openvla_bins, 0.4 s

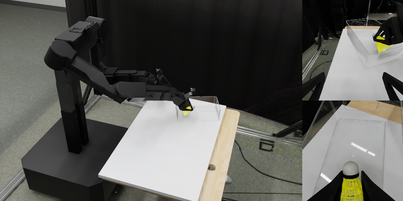R 237 43 1993, 66 46 59, 20 65 -74, 30. L 101 -73 2095, 89 45 -4, -31 53 -79, 99. Camera 1218, 0 -83 -56

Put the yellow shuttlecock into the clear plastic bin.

128 129 128 128 128 128 71 128 128 128 128 128 128 253
